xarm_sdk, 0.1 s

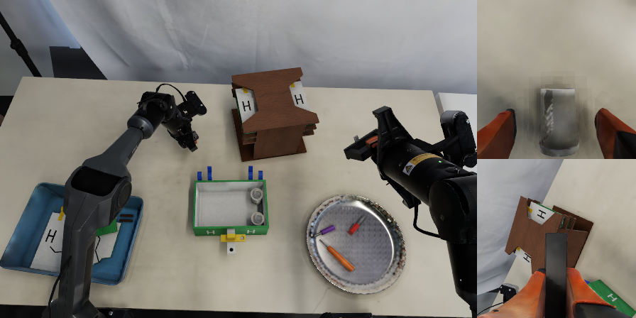R 292 -250 398, 71 6 -70, -60 -46 -65, 14. L 521 138 41, 24 -15 -96, -80 -58 -10, 58. Camera 7 -12 878, 46 -1 -89, 3 -100 2
right.set_servo_cartesian([292.4, -250.2, 397.6, -136.9, -16.9, -68.1])
right.set_gripper_position(117)
left.set_servo_cartesian([521.2, 137.8, 40.5, -173.8, -15.2, -55.6])
left.set_gripper_position(495)

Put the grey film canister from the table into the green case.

right.set_servo_cartesian([292.3, -250.0, 397.6, -137.0, -16.9, -68.0])
right.set_gripper_position(0)
left.set_servo_cartesian([522.5, 137.8, 20.9, -174.1, -15.1, -55.2])
left.set_gripper_position(490)
